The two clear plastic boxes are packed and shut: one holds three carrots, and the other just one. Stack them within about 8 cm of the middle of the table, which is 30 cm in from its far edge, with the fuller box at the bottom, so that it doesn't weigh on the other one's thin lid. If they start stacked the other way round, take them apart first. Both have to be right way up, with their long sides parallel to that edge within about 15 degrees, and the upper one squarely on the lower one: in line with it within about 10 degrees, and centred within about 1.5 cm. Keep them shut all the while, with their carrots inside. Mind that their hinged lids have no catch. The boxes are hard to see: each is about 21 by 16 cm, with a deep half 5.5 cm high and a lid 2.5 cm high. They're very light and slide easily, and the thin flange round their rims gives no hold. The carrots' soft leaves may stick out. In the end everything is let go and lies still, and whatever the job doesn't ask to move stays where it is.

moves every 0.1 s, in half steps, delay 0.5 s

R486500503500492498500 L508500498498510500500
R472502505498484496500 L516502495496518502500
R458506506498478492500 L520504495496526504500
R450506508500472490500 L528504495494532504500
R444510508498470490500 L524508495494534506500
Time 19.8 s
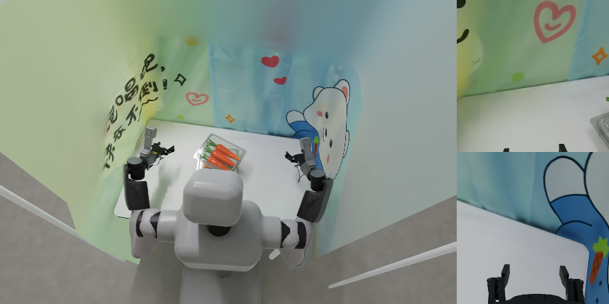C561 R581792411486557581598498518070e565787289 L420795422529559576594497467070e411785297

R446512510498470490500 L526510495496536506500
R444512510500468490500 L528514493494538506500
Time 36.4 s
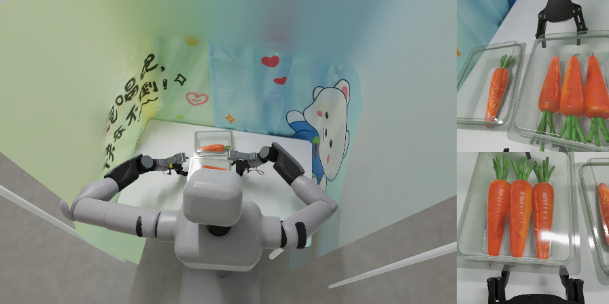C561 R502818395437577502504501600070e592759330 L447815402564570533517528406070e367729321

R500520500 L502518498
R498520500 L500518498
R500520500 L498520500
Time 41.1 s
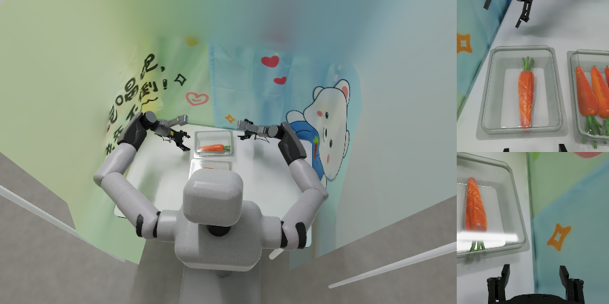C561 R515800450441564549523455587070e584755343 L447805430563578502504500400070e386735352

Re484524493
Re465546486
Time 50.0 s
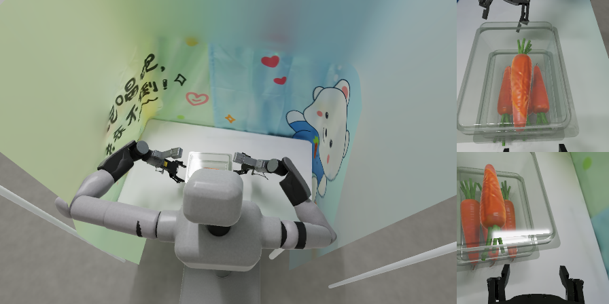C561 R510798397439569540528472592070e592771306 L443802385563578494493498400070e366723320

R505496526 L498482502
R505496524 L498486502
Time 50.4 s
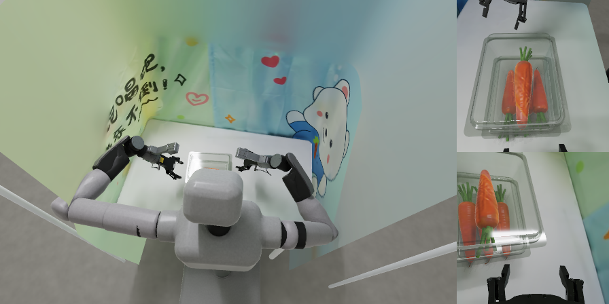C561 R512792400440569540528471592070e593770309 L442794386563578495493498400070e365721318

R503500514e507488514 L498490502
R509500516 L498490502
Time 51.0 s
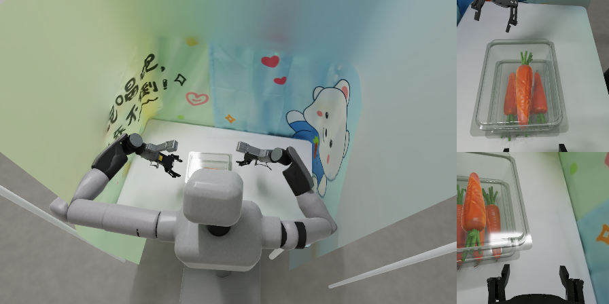C561 R512790406439569540528471592070e592768314 L441790386563578495493499400070e365720317

R502504500
R502504500 L500496502
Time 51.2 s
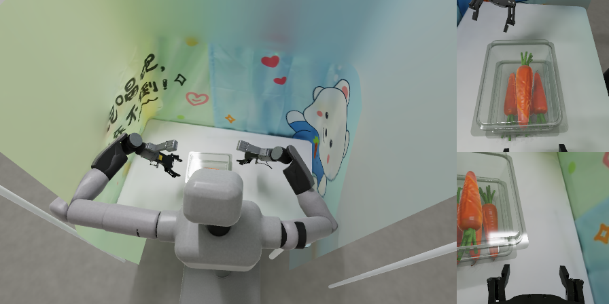C561 R513790408440569540528471591070e593767316 L441789386563578495493499400070e365720317

L500496502
hold
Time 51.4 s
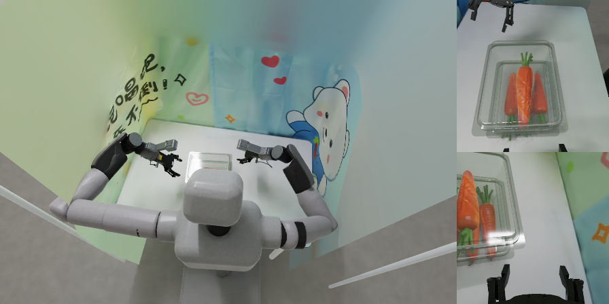C561 R513789409440569541528471591070e593767316 L441789386563578495493499400070e365720317

hold
hold
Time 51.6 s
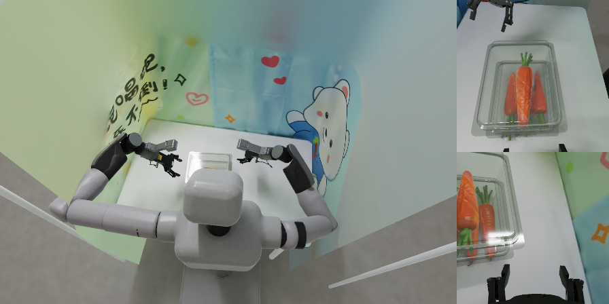C561 R513789408440569540528471591070e593767316 L441789386563578495494499400070e365720317

hold
hold
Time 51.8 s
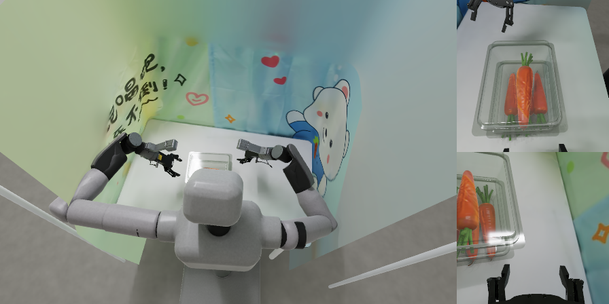C561 R513790408440569540528471592070e592767316 L441788386563578495494499400070e365720317

hold
hold
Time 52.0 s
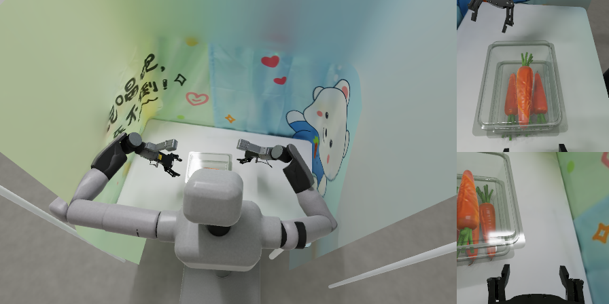C561 R513790408440569540528471592070e592767316 L441788386563578495494499400070e365720317

hold
hold
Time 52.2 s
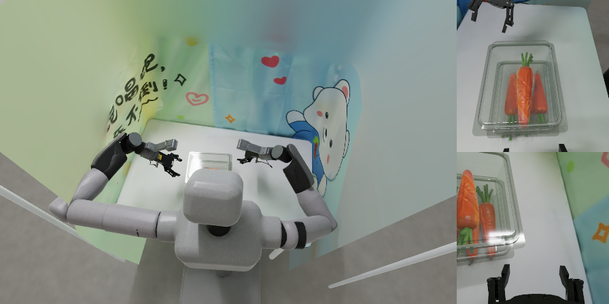C561 R513790408440569540528471592070e592768316 L441788386563578495494499400070e365720317

hold
hold
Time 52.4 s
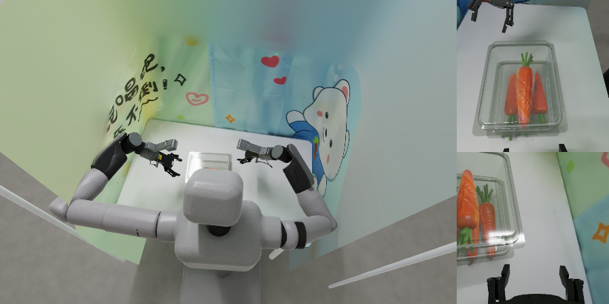C561 R513790408440569540528471592070e592768316 L441788386563578495494499400070e365720317

hold
hold
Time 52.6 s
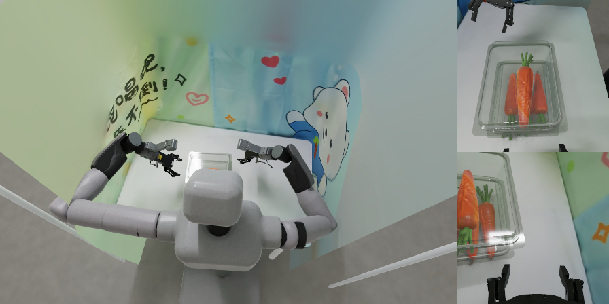C561 R513790408440569540528471592070e592768316 L441788386563578495494499400070e365720317

hold
hold
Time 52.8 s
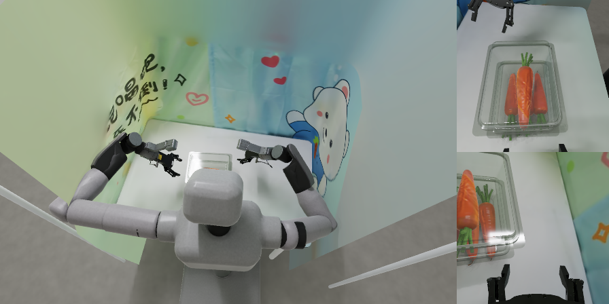C561 R513790408440569540528471592070e592768316 L441788386563578495494499400070e365720317

done
